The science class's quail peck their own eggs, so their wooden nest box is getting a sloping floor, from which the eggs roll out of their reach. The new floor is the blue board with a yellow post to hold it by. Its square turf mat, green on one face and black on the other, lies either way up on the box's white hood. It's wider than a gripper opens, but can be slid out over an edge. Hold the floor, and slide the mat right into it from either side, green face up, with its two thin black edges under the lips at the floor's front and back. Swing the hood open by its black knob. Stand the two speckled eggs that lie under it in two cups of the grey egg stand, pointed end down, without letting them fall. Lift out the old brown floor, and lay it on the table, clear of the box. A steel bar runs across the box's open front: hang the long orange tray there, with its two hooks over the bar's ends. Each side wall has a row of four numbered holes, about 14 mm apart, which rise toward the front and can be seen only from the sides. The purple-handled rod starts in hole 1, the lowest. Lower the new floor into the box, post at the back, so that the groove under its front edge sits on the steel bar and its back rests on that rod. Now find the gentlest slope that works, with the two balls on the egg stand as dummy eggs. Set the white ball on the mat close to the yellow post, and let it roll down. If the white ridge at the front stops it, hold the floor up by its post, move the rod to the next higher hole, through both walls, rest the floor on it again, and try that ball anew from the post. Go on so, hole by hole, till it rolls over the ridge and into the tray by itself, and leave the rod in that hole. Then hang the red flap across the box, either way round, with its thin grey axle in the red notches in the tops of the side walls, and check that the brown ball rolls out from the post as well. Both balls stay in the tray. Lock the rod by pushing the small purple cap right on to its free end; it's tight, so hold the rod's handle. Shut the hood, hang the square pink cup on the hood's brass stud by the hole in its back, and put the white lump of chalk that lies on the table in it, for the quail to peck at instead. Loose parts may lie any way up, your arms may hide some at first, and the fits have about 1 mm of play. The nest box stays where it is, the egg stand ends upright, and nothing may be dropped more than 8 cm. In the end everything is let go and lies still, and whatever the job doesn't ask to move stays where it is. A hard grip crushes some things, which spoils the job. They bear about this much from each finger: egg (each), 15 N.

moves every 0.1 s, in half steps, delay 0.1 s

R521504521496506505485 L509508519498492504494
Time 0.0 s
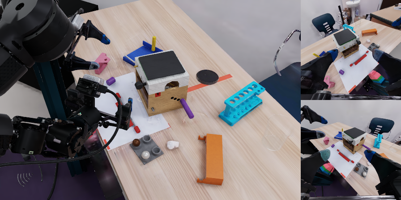C546 R475635391541526587591497458094e416590328 L465633429593530481476513404094e368596436

R544504543489512508485 L518518537494482508494
R558492560492516507492 L524522549493478510500
R537486539499510502500e517532506 L517512530496486505500
R538488537499510502485e525534503 L517510530497486505493
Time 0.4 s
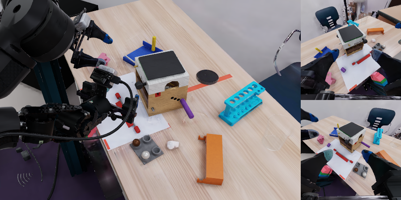C546 R482637397546536581587499451080e416596332 L468636436593534490486509401089e370599435

R542502546491510509485 L519520540493482510493
R556492559494514508492 L524520549494478508500
R540486538499510502500 L517510530498486504500
R540488538499510502485 L517512530496486505494
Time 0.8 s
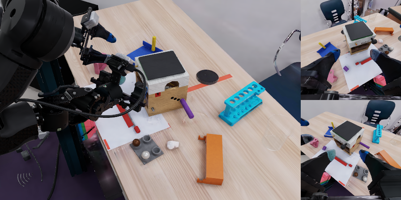C546 R490639405549544575583501445065e421605337 L472639443592539500497506400082e373604433

R547500546492514507485 L519520540493482510494
R558494560492516507492 L525520549495478511500
R538494537496510503500 L519508531496486503500
R538494537496510503486e546532528 L520508529496486503494
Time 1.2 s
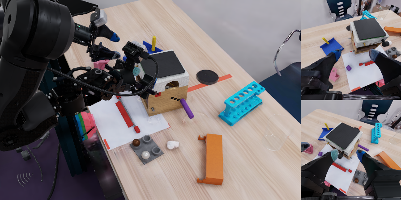C546 R498639414553551568578502438050e426615347 L475643451589545509509503400077e378609432

R546504543491514509486e565536541 L520520538494482508494
R554496558491512509492 L526520548494478508500
R535494538496508505500 L521508532496486505500
R535494538496508505485e555516532 L521508532496486505493
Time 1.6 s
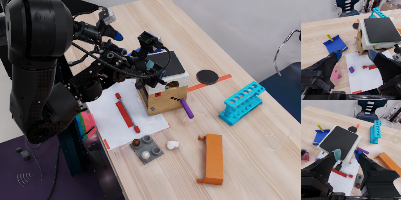C546 R506640422555558560573502431036e437621356 L478646458585550518520501402071e384614432

R546504543489514508485e575516544 L522516539494482508493e534522518
R557496558490514507492 L526520548492478507500e542526524
R535494538496508505500 L520510527496490503500
R533496538495508506486 L520510529497490505494
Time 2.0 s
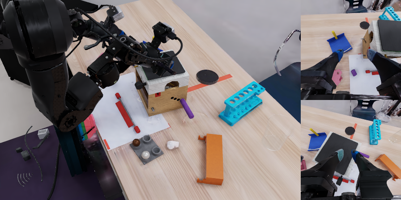C546 R514641430556565551566501425022e449623366 L482649466579555526533498406064e390618434

R543504544489514508487e574492545 L520518538496484509494
R554496560491514509494e588482557 L526518548494478508500
R536496537494506504500 L520508529496486505500
R529508529496506505492 L523510535496484505494e538512527
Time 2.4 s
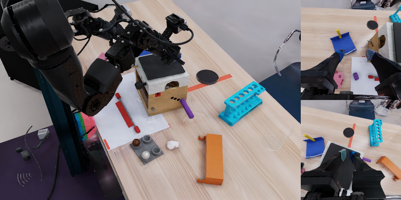C546 R522642438556572542560500420008e460622375 L485652473573560533543497410059e398621436

R529522533494508508492e546480530 L527522550493476510494e554514536
R526514530496508505500e548480520 L526518543496484509500
R517500515 L532512546495482506493
R507498503 L531522556492476512493
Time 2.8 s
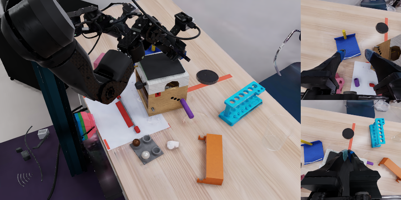C546 R526645443555575536556499417000e467619379 L489656481564566540555497417052e406623440

L528516544494480508500
R504494502e525494485 L532508541496482505493
R503496504e530494483 L526514539494482508494e552494531
R506492501 L523514540494482508500e548492534
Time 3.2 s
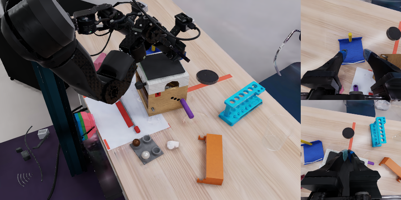C546 R526646443555576536556499417000e469618378 L493661490553572546567498426043e417624444

R501496503 L521506532497490505500
L516508523498494504500
L513514515497496501500
Re521494488 L512514512497496501500
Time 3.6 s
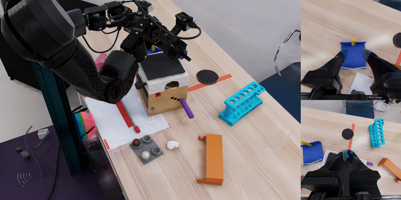C546 R526645443555575536556499417000e471618378 L496663496546575548573499431041e424623448

Re519494487 L508512511
R504498497 L509510509499498502500
L509510509
L510510507497498501500
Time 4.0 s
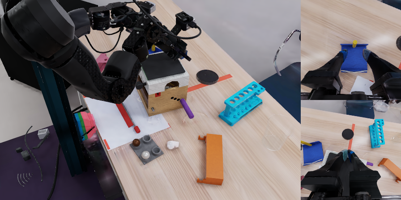C546 R527645443555575536556499417000e473617377 L497665499544575549574499433041e427622449

L508508506
L505504503
hold
hold
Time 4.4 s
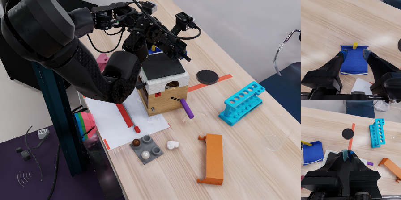C546 R526646443555575536556499417000e473617376 L498666500543576549575499434041e429621450

L499504497
L499504497
hold
hold
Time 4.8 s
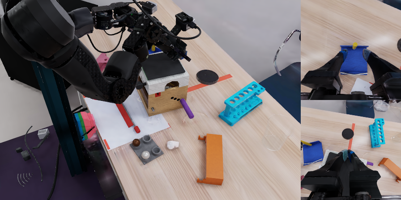C546 R526646443555575536556499417000e473617376 L498666500544576549575499434041e429621450

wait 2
R502508501 L514524513
R503516504 L527546528
R499514502 L521536521
R496516503 L515506509500500500460
R497518505 L510492502501500498460
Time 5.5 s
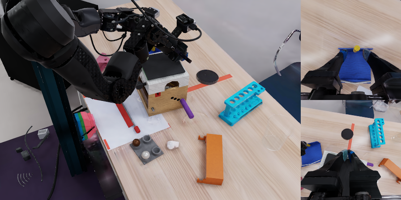C546 R527647443556575536555498417000e473617376 L501673503543576548575500434034e434619452

R485518500 L504496502500500500473
R474514494 L502498501500500500487
R465510490 L502496501500500500487
R460508486 L502498501500500500487
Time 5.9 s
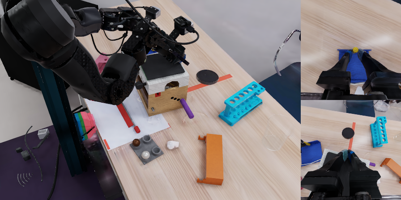C546 R525649443556574537556499417000e471618376 L502673503544576548575499434014e435619452

R454510485
R452512484 Le495498511
R451512482 Le495498511
R449514481497498505500 L498498504
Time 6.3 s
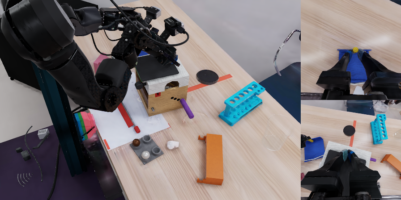C546 R518648441557573537555499417000e468620372 L502673503544576547575498434014e435618453

R465494486501498507500 L498500504
R478474490503500508500
R480474491517504510514e469508490
R476478491530508512507e447514482
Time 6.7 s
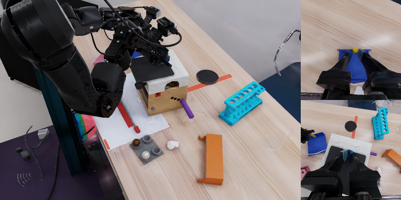C546 R513645438554574539556503417002e465621368 L502673503544576548575499433014e435618453

R467494485533510515500
R467492487534508516500
R468492483534508516500
R471492482533508513505
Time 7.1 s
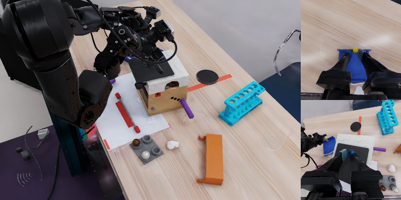C546 R507643436550568553549528418004e455623364 L502673503544576548575499433014e434618454

R469492481533508513507
R469492481533508515505
R469492481533508515500
R471492482533510515500
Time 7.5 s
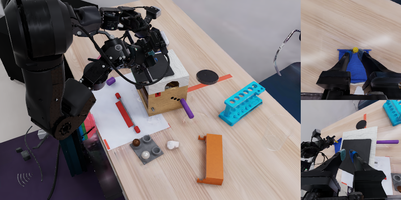C546 R501640434547558567541553425010e444623358 L502673503544576548575499433014e434618454

R472494480533510515506
R471492482533510515506e459482465
R471492482533510515506e464480463 Le496498509
R469492481533508513500 Le495498511
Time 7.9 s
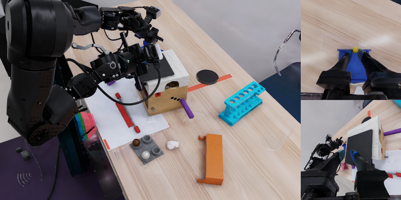C546 R496638431547545576529573439016e434620352 L502673503544576548575498434014e434618454

R469494481533508513500
R470496479531508514500
R471500482533508515505e475478473
R471508482532510517505e481480474
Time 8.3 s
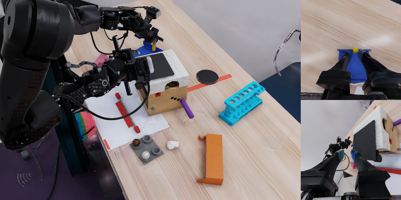C546 R490635427548528583520589459019e427615347 L502673503544576548575499433014e434618455

R469526481530508516500
R466536484532506517500
R472550485525506514500
R477548487519506511500
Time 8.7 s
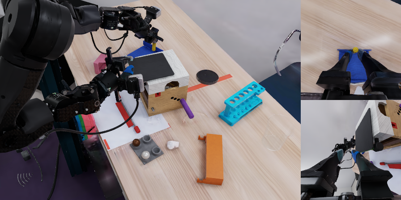C546 R485639425550512586509598481023e424613344 L502673503544576548575499433014e434618455

R485540491515506509500
R488532492512504508500
R493520497507502503500
R497516501507502503500
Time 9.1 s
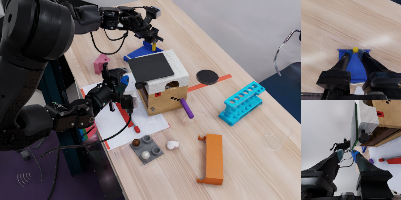C546 R482647422552507585503599490023e424613346 L502673503544576548575499433014e434618455

R498512504509502504500e514510502
R497516505507502503500e516510503
R497516505506502501500
R497516505507502503500
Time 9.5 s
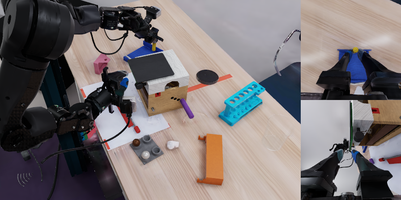C546 R482649423554504584501600495023e426615346 L502673503544576548575499433014e434618455

R497512505507502503500
R498506504
hold
hold
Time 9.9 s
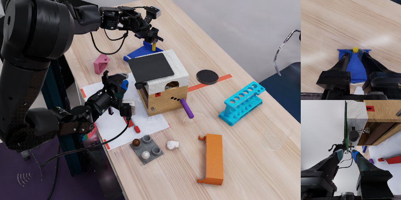C546 R481652423555502584499600498023e427616348 L502673503544576548575499433014e434618455

hold
hold
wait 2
R513498510 L500484500
R522496519500498500500 L500472500
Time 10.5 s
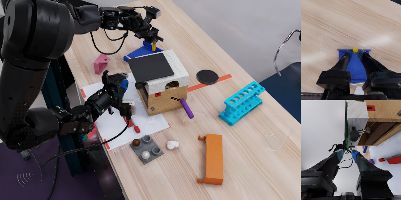C546 R482651424555501584499600499023e427616349 L502672503544576548575499434014e434618455

R525494523 L500468500
R520496518 L498476499
R514498513 L495486497
R510500511 L496494498
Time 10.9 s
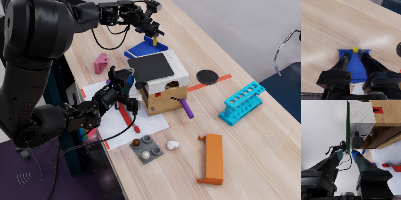C546 R486650428554501584500600499023e430618351 L503666503544576548575498434014e432618456

R509502513
R509502513 L496502498
R507502512 L496502498
R506502511 L497502496
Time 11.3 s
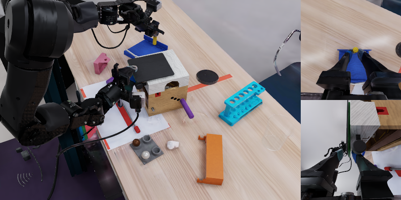C546 R488650430554501584500600499023e431619353 L503666504544576548575498434014e432618456

R504502506499498502476
R501502503500498500476
R500502500500498500490
R500500500498500499493
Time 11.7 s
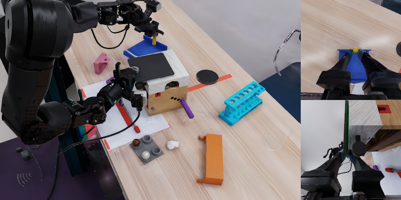C546 R489651431554501584499600499007e432619353 L502666503544576548575498434014e432618456

R500500500498500499493
R498502499498500499493
hold
hold
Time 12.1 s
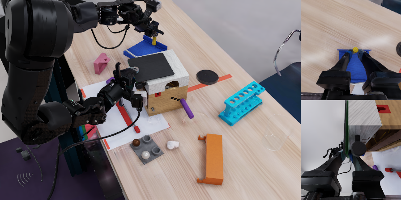C546 R489651431554501584499600499007e432619353 L502666503544576548575498434014e432618456

hold
hold
R502486496497498496493 L496472494499506497490
R503474493494498495493 L491442487496512494490
R504464491493498492493 L488426488498514490490
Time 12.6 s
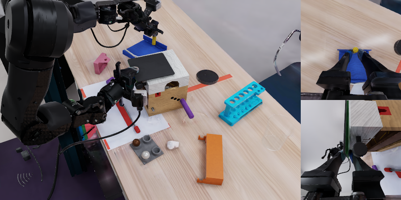C546 R489650431553503585500600497007e432619353 L502663502546576545573497432014e430619456

R503474495496500494493 L489456495501508494490
R504484491493498490493 L489456495501508494490
R508490484484496486493 L486444487496510494490
R514488480481498484493 L487426490498512490490
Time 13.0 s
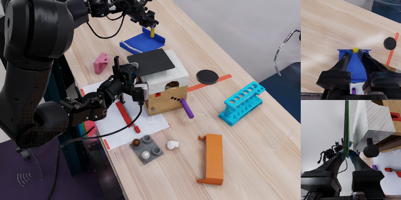C546 R489645430551505586506599491007e431618349 L500652499552575540568492427014e424619458

R508488488490500489493 L490452498501508494490
R509488486490498489493 L491458487501508494490
R508488482481496484493 L491450467497512492490
R514486480482498483493 L495444469498512490490
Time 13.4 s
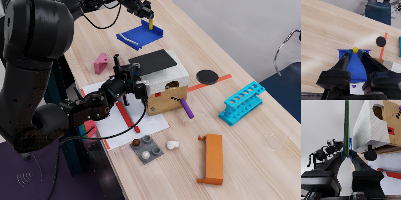C546 R491644427550510586515597480007e431617346 L498641495559573535562488422014e420619460

R510484483485496484493 L498462457497510492490e492506485
R511486481481496484493 L501476441496510494490e494512475
R511486481482496483493 L507480424493510492490
R510484483482496483493 L508482422493510490490
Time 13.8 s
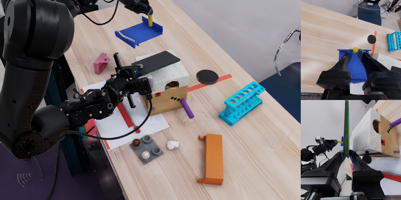C546 R493641423549516586527591468007e433615342 L498634486565570530555483418014e418620458

R511486481482496483493 L508480422495510491490
R511484481482496483493 L506482421494512493490
R508490488489498490493e495496496 L506488450495508496490
R507490490490498489493e495496496 L505490452495506496490e505510469
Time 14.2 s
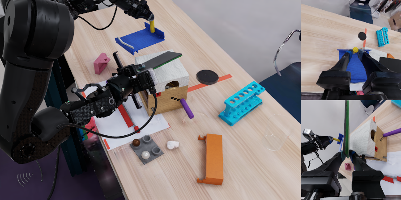C546 R495639420549522585538582457007e434614338 L499630472570568523549478415014e417622453

R509488486484498486493 L506484441496506494490e505512460
R511486481482498483493 L507480419493512492490
R508488488490498489493 L505488447494508495490
R508488484486496487493 L511488452495504496490
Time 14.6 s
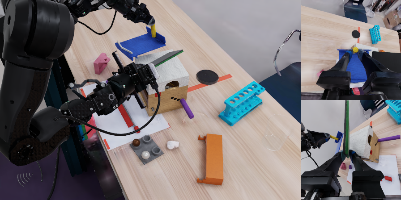C546 R496637417549526583546574450007e434612336 L500627461573566518544475414014e418623448

R513486477476496480493 L518484442497502496490
R517480473472496474493 L517486450497506496490
R514478474472494474493 L511488481
R515478472472494476493 L505494503e506502487
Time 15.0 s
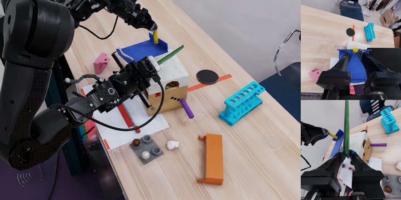C546 R499634413550533580557557441007e437610332 L502626452574566515542473413014e420624445

R517478473472494476493 L504496502e504502486
R516478475471494473493
R514480474471494473493
R514480474472494476493
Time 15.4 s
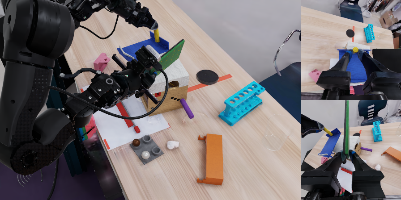C546 R502631408553540574568532434007e440607327 L502625452575565516542473413014e421624444

R514482475475494477493
R509484485485496484493
R509488486486496487493
R509490486484496486493
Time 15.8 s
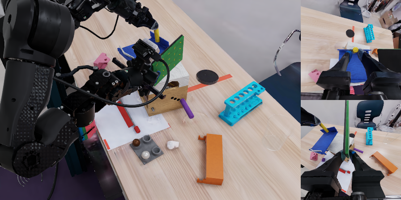C546 R504628404556544570574512434007e443604323 L503625452575564516542473413014e421624443

R509490486485498484493
R507492490490498489493
R507492490487496485493
R508490488483494479493
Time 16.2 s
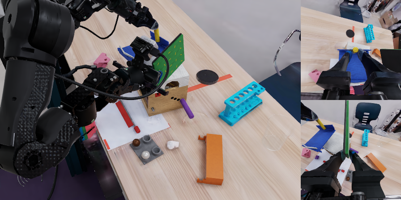C546 R505626401559546567576498435007e445602321 L503625452575564516542473413014e421624443

R507490490486494482493
R505494494493496490493
R504496497
hold
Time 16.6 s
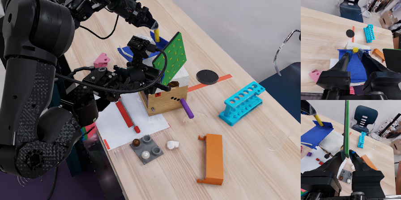C546 R506625400561545566577486438007e446600320 L503625452575564516542473413014e421624443

hold
hold
R504496497493496488493
R504494495485490475493
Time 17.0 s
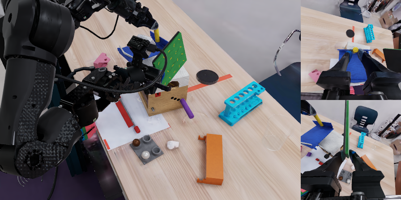C546 R506625400561544565577484439007e447599319 L503625452575564516542473413014e421624443

R503496499483486470493
R500500500483484470493
R500504500485484471493
R500504500485484471493
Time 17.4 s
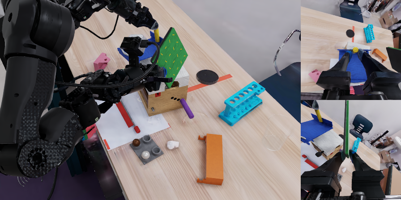C546 R507623400564537567576460450007e448597318 L503625452575564516542473413014e421624443

R501504498485484471493
R501504498485484471493
R503504499485484471493
R503502499486486469493
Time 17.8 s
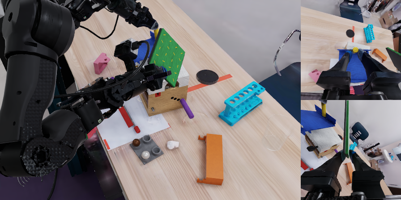C546 R507623400563531572570438465007e450594316 L503625452575564516542473413014e421624443

R504500497486486469493
R503500499486486469493
R504500500486486469493
R504500500486484469493
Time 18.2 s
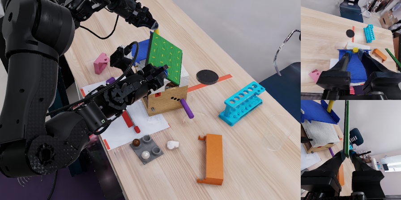C546 R507623400560525576558421480007e452593316 L503625452575564516542473413014e421624443

R507498499487486467493
R507498499487486467493
R504498500487486467493
R507496499487486467493
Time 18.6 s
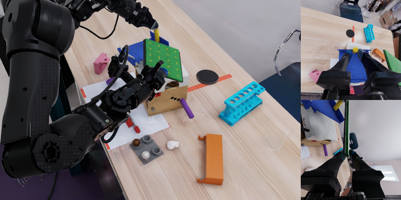C546 R507623400556520580539408495007e455592315 L503625452575564516542473413014e421624443

R506496501486484469493
R506496501487484467493
R506496501487486467493e504502502
R507498499487486467493
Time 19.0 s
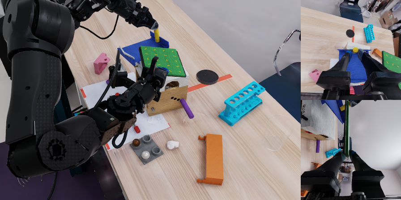C546 R507623401550517585517402509007e457591315 L503625452575564516542473413014e421624443

R507494499487486467493
R509494500487486465493
R505498504493490477493
R503502508497496488493
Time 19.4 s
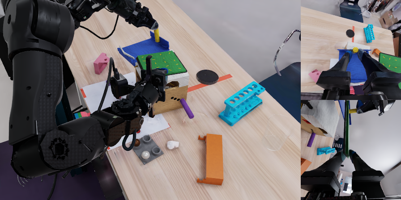C546 R507624401544515589493402520007e458591315 L503625452575564516542473413014e421624443

R499504513498496490493
R499504511498496490493
R502502505
hold
